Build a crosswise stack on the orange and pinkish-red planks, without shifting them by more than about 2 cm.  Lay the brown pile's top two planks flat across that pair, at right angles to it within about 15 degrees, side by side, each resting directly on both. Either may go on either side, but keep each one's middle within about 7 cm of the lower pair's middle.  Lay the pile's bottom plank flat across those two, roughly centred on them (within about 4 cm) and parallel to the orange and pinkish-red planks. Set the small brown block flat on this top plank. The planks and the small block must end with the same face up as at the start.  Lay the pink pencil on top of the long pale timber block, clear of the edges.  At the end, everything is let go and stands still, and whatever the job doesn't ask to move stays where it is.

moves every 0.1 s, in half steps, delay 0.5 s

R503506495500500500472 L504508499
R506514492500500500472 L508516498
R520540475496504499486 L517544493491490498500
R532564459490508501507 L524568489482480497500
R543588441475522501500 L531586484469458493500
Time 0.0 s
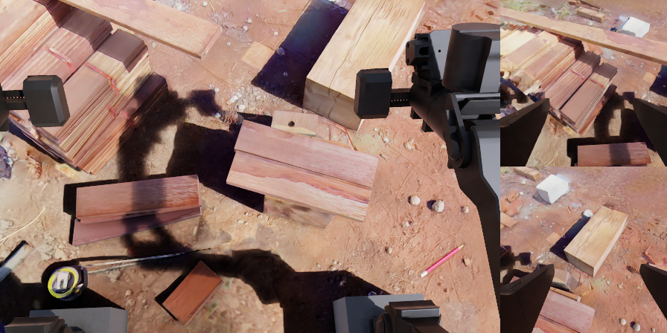C570 R556647340496566575600499506086 L417644333496564577600500505086

R549600433463534503500 L533592484457442488500
R551608428462542505500 L532592482460432485500
R554606429465546509500 L530590482468430483500
R553604432473546508500 L533588484476430482500
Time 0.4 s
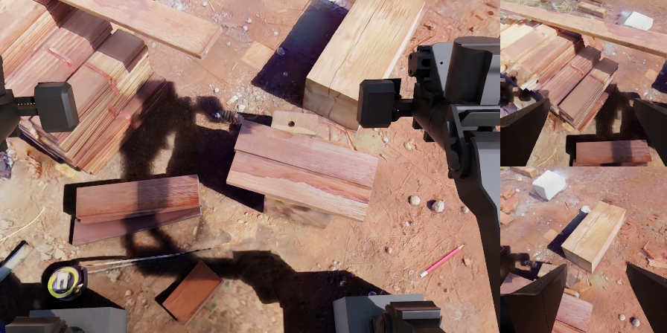C570 R559653337498568573600499503059 L420650332493567574600501509086

R552604430480546508500 L533588484482430482500
R552604430485546507500 L535588485490430486500
R553602432489548505500 L535588485493430490500
R551604432493548504500 L535588485495430491500
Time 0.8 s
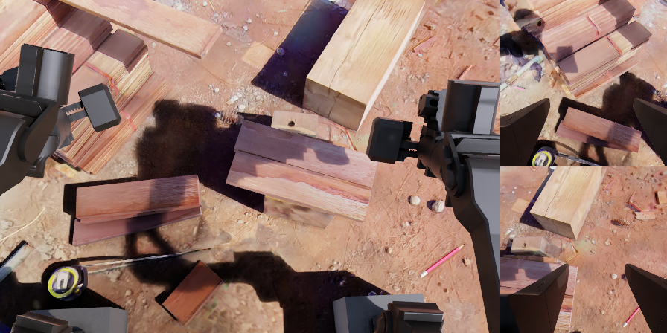C570 R569673323511583554598500480056 L426668328474584547588501547086

R551604432497546503500 L535588485498430492500
R552604430499544502500 L537590485499430496500
R553602432500542500500 L539590484499432498500
R547592440500530500500 L536584487502450499500
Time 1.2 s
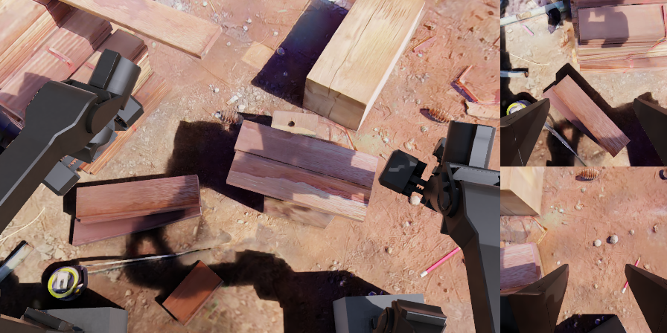C570 R581696307523591535584499446056 L434688324464591520551502586086

R538580447500516500500 L534580488502466499500
R526550467 L524554491500486500500
R511528482 L515530495
R505508496 L506510498
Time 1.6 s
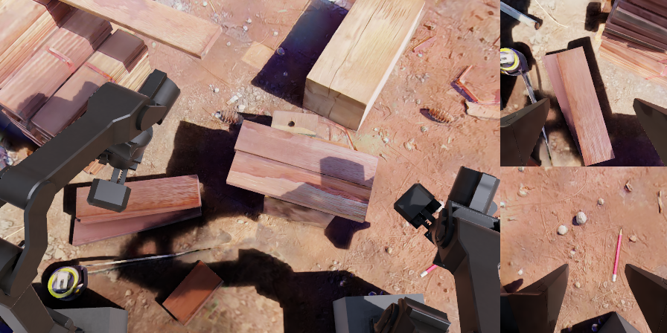C570 R590714295531592525566499425056 L439704321461592503511502599086

L502504501
hold
hold
hold
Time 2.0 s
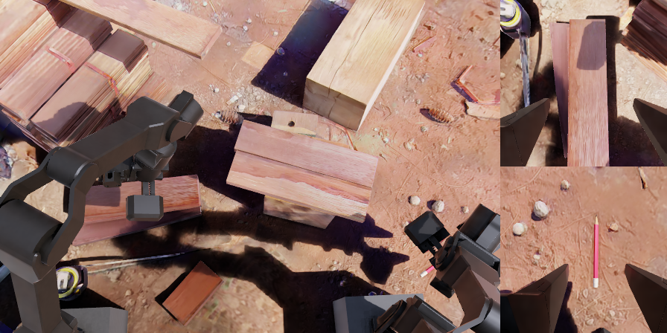C570 R596728286533592522557499418056 L445717319461592496490500600086

hold
L498512499501498498500
L497522497
L496552495502498493500
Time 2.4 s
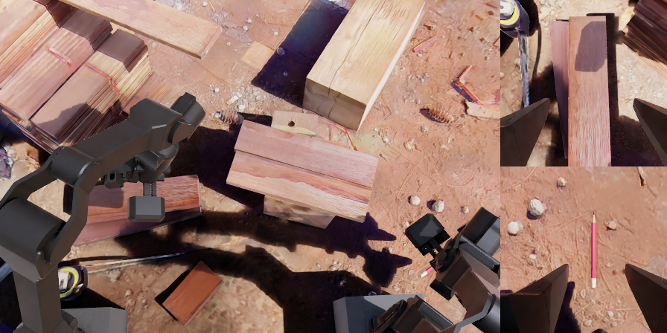C570 R597729285533592522557499418056 L445718319461592496491500600086

L497576497505498490500
L499574498504498493500
L502556501
L502532501
L500520500
L500506500500500500460
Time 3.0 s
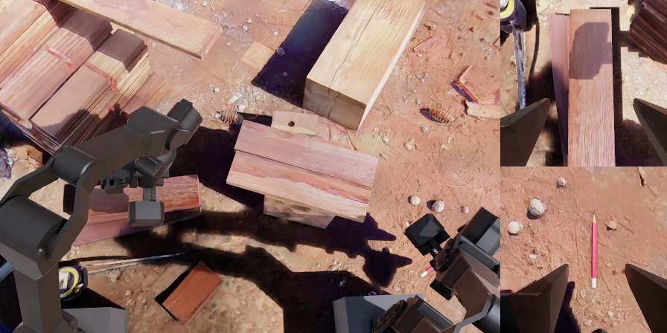C570 R597729285533592522557499418056 L445725318464593496489500599086

L499500498500500500460
L500498500500500500470
L500500500500500500482
L500500500500500500483
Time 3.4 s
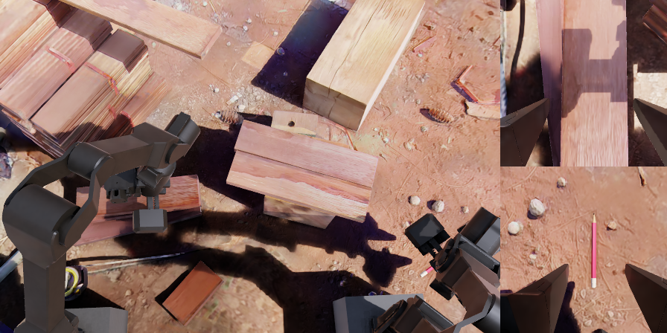C570 R597729285533592522557499418056 L445735318466594498489498599086

L500498500500500500483
L502490499
L501478498
L512442484502508499490
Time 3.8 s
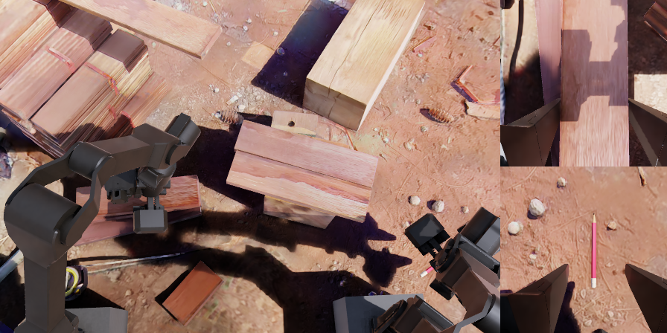C570 R597729285533592522557499418056 L445736318466594498489498599060

L524412468502516499490
L538394468501540502490
L546392473499562502490
L559400488499576504490
L571410499501578504490
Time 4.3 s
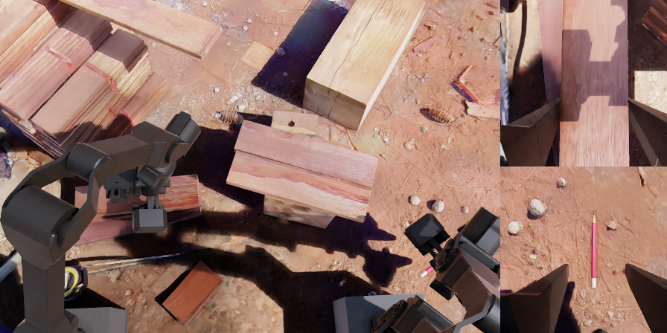C570 R597729285533592522557499418056 L445731317466594498490498599060

L584424508501578504490
L596434513501578504490
L603450517503578503490
L607460516503578503490
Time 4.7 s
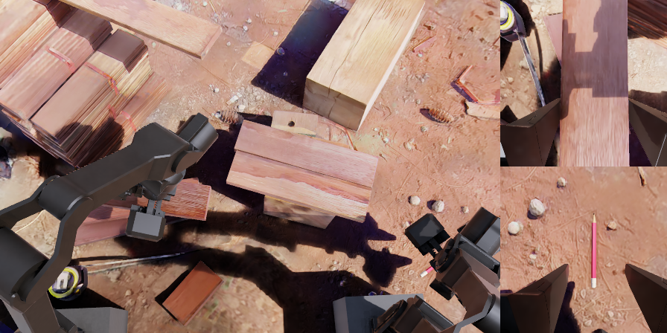C570 R597729285533592522557499418056 L453712312466594508521499598060

L611472514502578501490
L614478511502578501490
L616484511504578501490
L617488508504578501490
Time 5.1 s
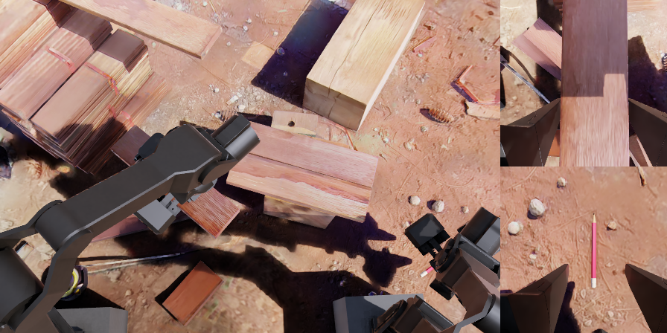C570 R597729285533592522557499418056 L471698314473593525569500573060

L619492506504578501490
L622494503504576501490
L619498500502556501490
L615498501502536499490
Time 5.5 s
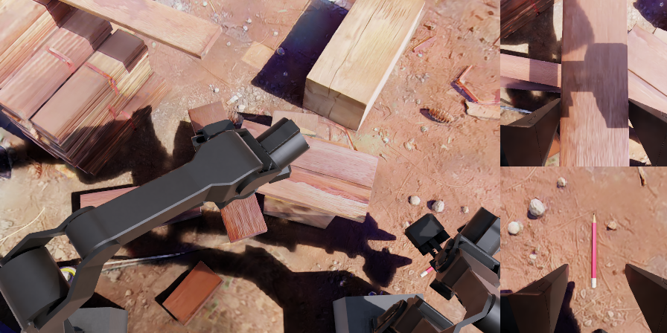C570 R597729285533592522557499418056 L496693317492593537598501520060

L575500500499514498490
L544500499
L517498501
L506498500
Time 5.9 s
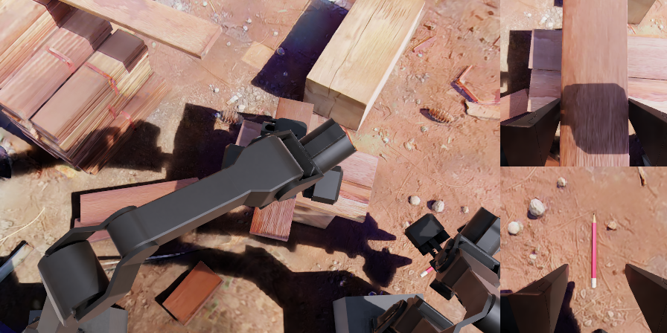C570 R597729285533592522557499418056 L520693317511592538595501470060

hold
hold
hold
hold
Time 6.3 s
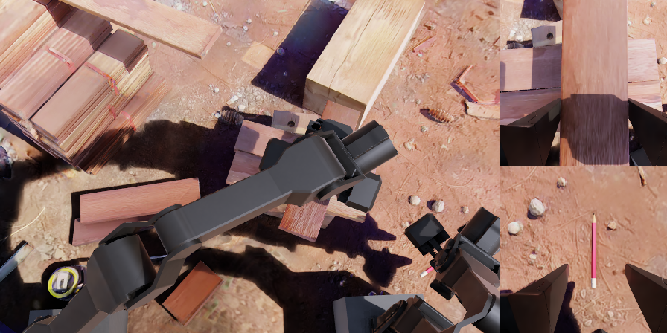C570 R597729285533592522557499418056 L530693317513592536593501464060

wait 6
L502510501
L505520503
L505534503501500498490
L504540501
L504534501
L502524501
L501516502
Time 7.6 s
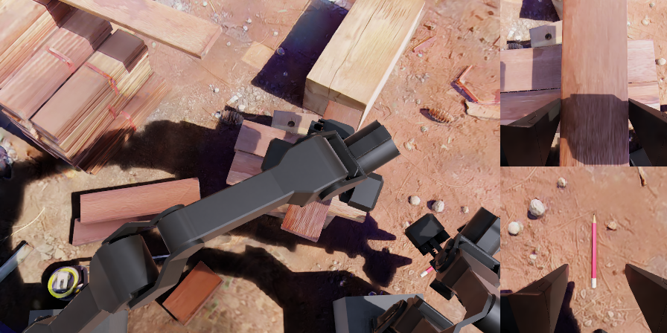C570 R597729285533592522557499418056 L531695317514592536593500464060

L500512500
L501506498499500498522
L500504500499500498522
L500502500500500500518
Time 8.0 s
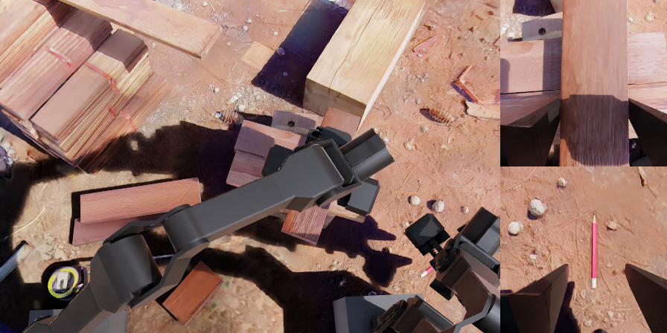C570 R597729285533592522557499418056 L532701318514592537593500464060

hold
hold
hold
hold
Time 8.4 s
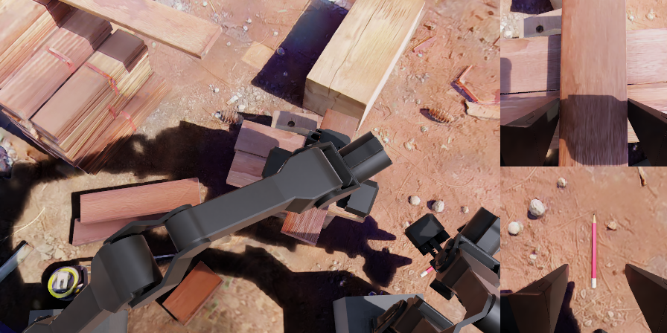C570 R597729285533592522557499418056 L532702318515592537593499464084

L499492498
L501480498
L485450500500498500500
L469428501499496498500
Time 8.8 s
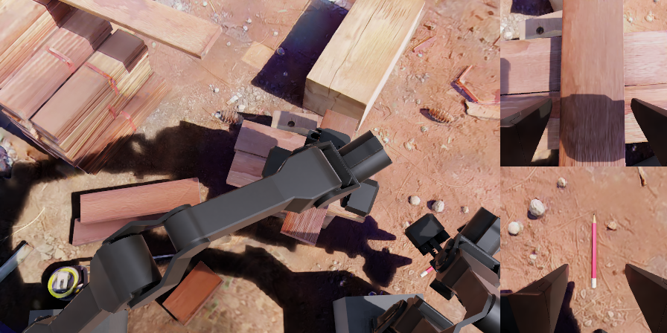C570 R597729285533592522557499418056 L532702318515591537593499464082

L432422504499472498500
L402432502498450501500
L386466503496430501500
L386492503496424499500
L390526502496420499500
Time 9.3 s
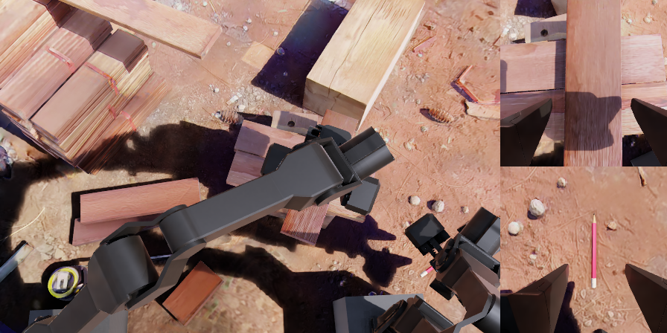C570 R597729285533592522557499418056 L530696318515592537594499465082

L394538501496418499500
L398554502496418499500
L400558501498418499500
L404564500498420499500
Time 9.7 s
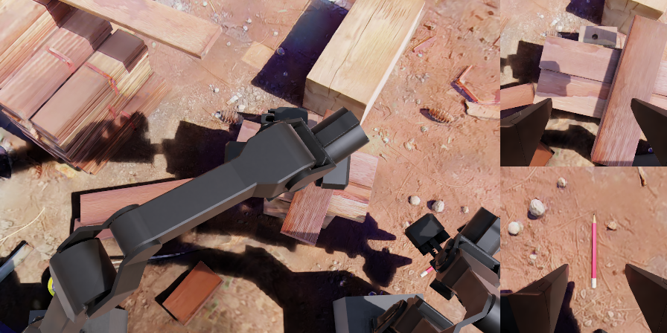C570 R597729285533592522557499418056 L509685319498592539600499508082

L406564501497420497500
L408564499499418496500
L410566498499420496500
L408568499499420496500
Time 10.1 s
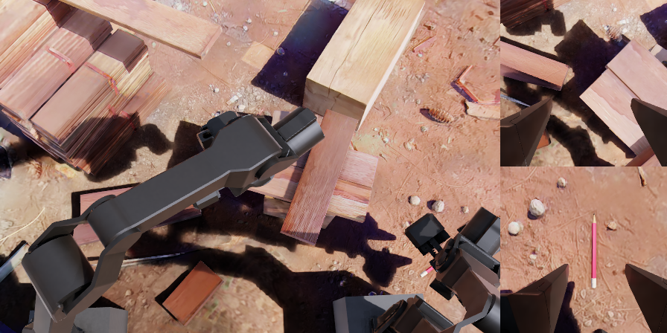C570 R597729285533592522557499418056 L490693319480593532584499554082

L406568499499422496500
L406566499499440496500
L406562499499460498500
L435542499499482498500
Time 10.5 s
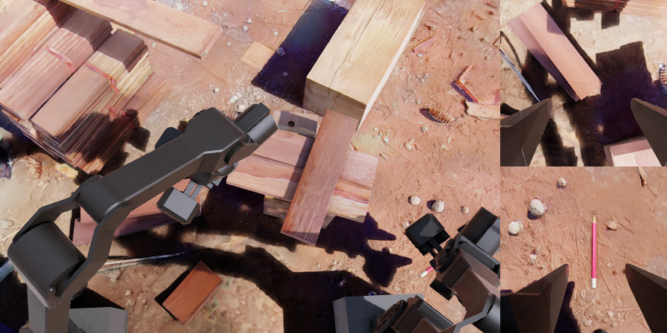C570 R597729285533592522557499418056 L469706319466593514535498594082

L463522501500494500500
L489508499
L496502501
L500500500
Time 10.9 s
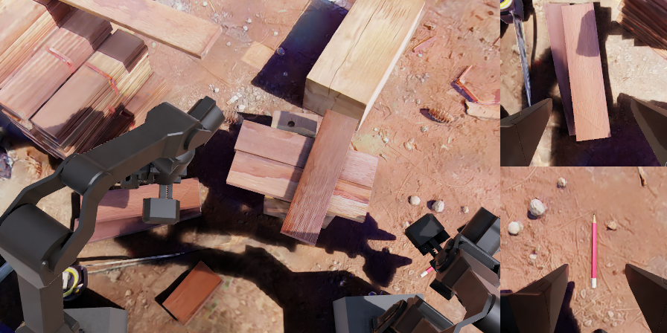C570 R597729285533592522557499418056 L450719319465594499493498600082

hold
hold
L499512498
L499524496500498500500
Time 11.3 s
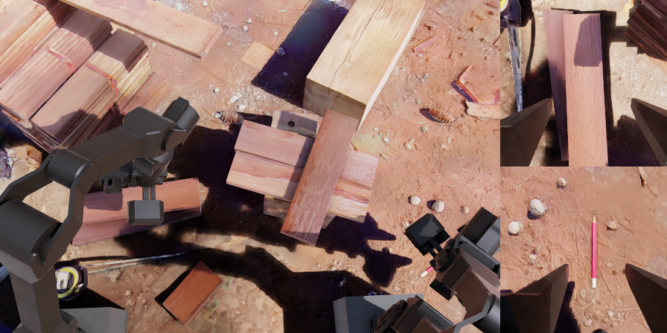C570 R597729285533592522557499418056 L445722319466594499490498599082

L500554494498492501500
L503580491496490501500
L505576494498492501500
L504558499
L502534501
L500520500
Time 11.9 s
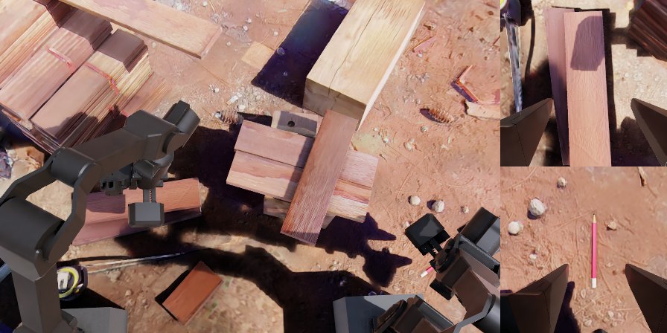C570 R597729285533592522557499418056 L445726318465594498489499599082

L500506500500500500460
L502500499500500500460
L500498500500500500473
L500498500500500500483
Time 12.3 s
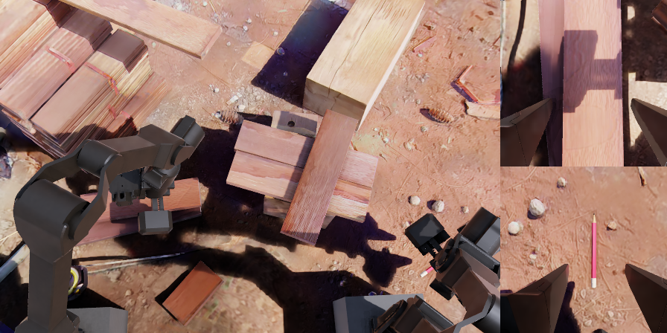C570 R597729285533592522557499418056 L446739318465594496485499599082

L500498500500500500483
L502498499500500500483
hold
hold
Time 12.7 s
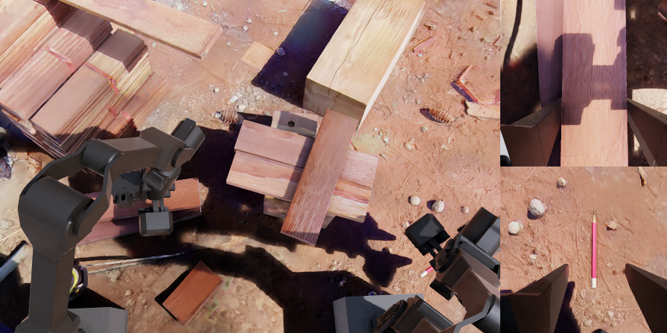C570 R597729285533592522557499418056 L446740318465594496485499599057

hold
L499492498
L500482500
L504446499500508500490
L507416502500516500490
L518402505501542502490
L526402505501564504490
L539410505501578504490
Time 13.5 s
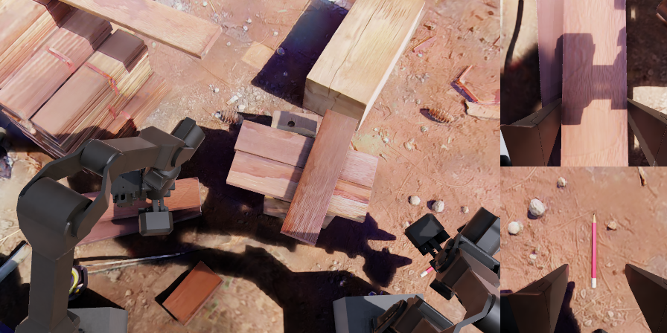C570 R597729285533592522557499418056 L446739318465594496485499599057

L548416506501578502490
L556426506501578504490
L563432508503578503490
L574440509502578501490
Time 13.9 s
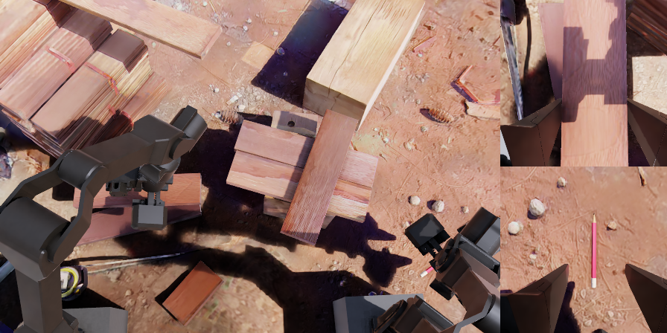C570 R597729285533592522557499418056 L448723318465594502504499600057

L578446508502578501490
L584456508504580501490
L588462509504580501490
L593470510504578501490
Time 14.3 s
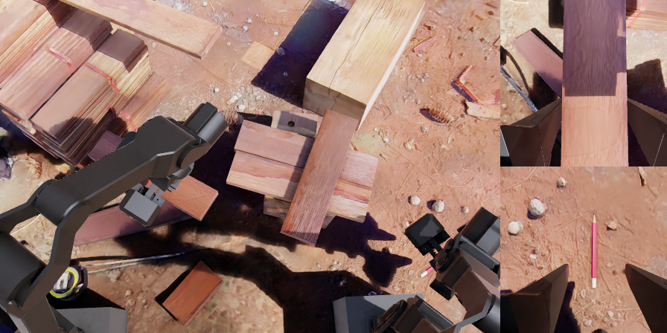C570 R597729285533592522557499418056 L458707319470593520555500583057

L593476510502578501490
L597482508502578499490
L600486507504578499490
L600494507504558499490
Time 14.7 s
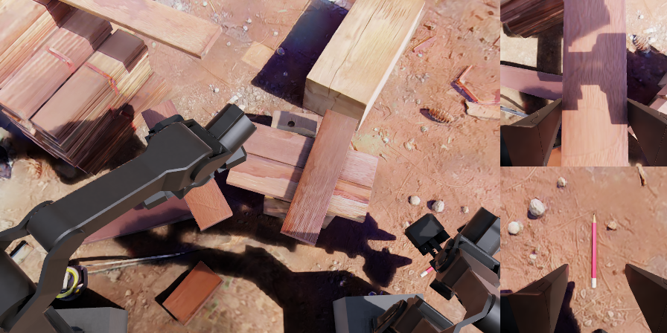C570 R597729285533592522557499418056 L477697321488593536594499535057

L598498508502538499490
L566500505499516498490
L539500503
L513502502
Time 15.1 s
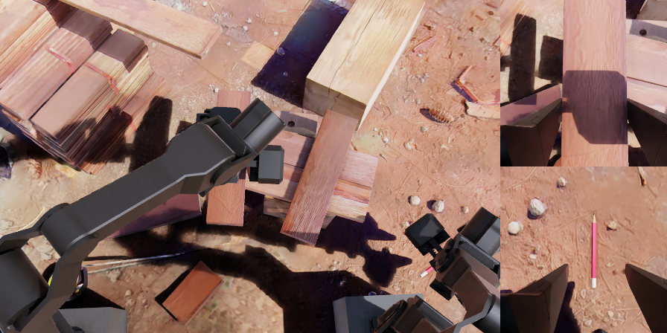C570 R597729285533592522557499418056 L493693323506593538599498489057

L504500501
hold
hold
hold
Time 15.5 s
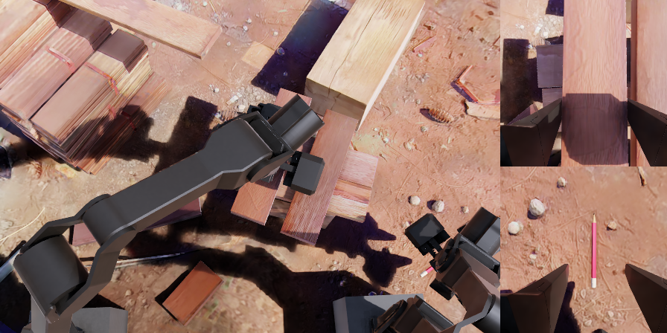C570 R597729285533592522557499418056 L509693324515592535594498465057

L502510499
L502522499502500501490
L502536501
L504542499
L504536499
L502524499
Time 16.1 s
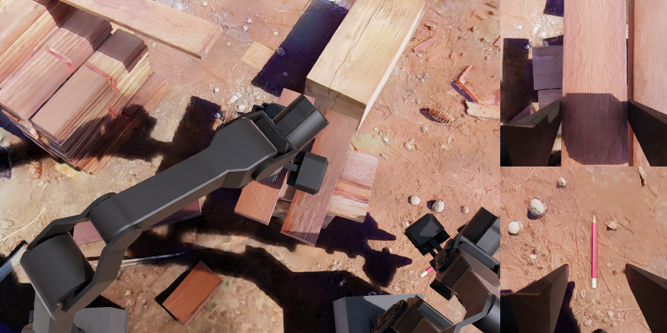C570 R597729285533592522557499418056 L510694324515592535594498465057

L502514499
L502510499
L500506500501500502516
L500504500501500502516
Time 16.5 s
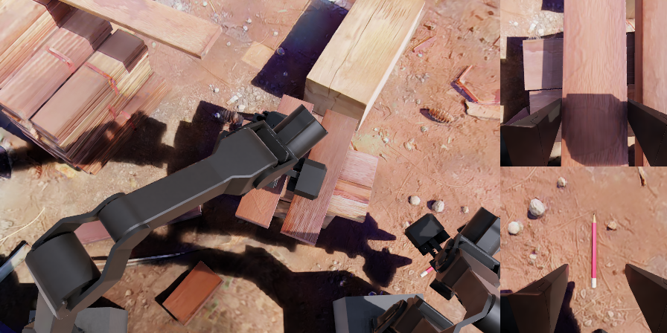C570 R597729285533592522557499418056 L511701324515592536594499465057

L500502500500500500514
hold
L499504498
hold
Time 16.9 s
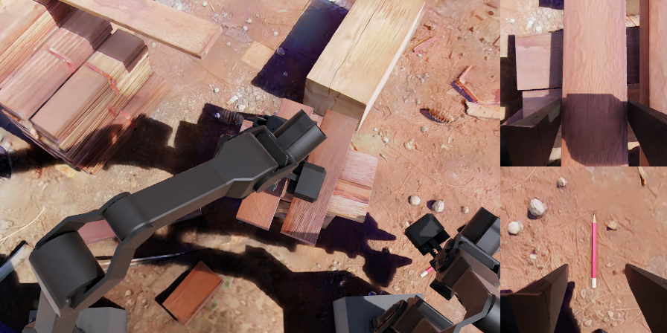C570 R597729285533592522557499418056 L511703323515592536594499465058

hold
hold
hold
hold
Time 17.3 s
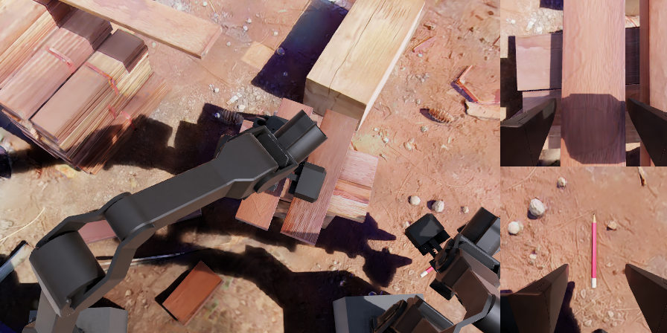C570 R597729285533592522557499418056 L511703324515592537594499465072

L500492500
L500484500
L491460498
L480444498
L443450492502512499511
L408468486502524501511
L385506480501542504505
L381530480502552501500
L381554480502556501500
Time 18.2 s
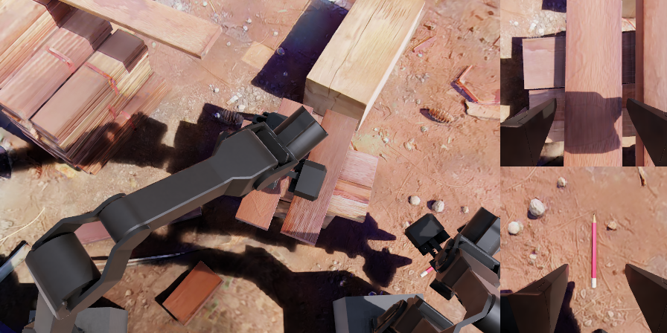C570 R597729285533592522557499418056 L509697323515592537594499466072

L387560480502556501500
L392566481502556501500
L392570481502558501500
L394574480502556499500
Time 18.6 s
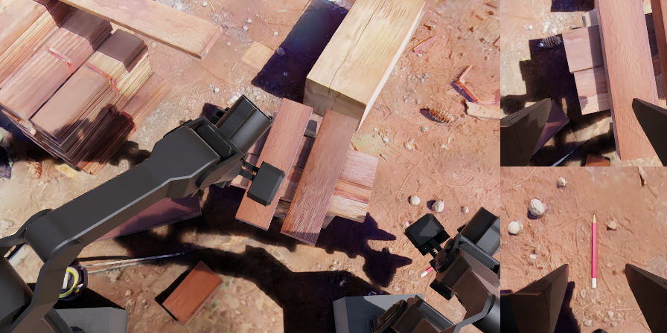C570 R597729285533592522557499418056 L491694321521592533585500448084

L394576482502554499500
L407570484502540499500
L418562485502526499500
L447540491500512500500
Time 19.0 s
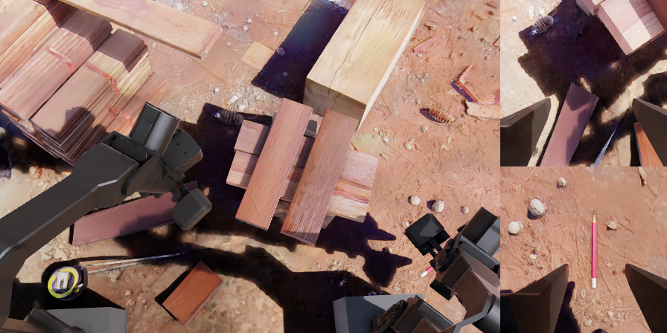C570 R597729285533592522557499418056 L468706317532592523559499419084

L471522494
L491508498
L496502499
hold
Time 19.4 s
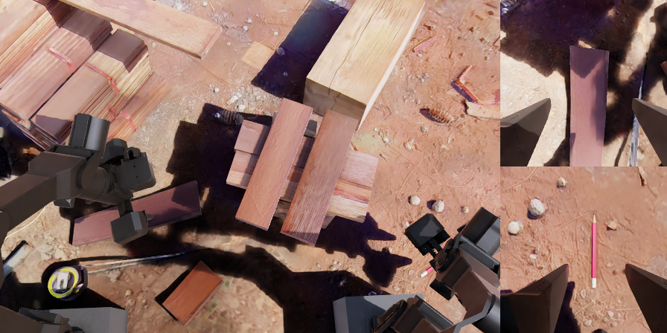C570 R597729285533592522557499418056 L448720313539591511530499405084

hold
hold
hold
hold
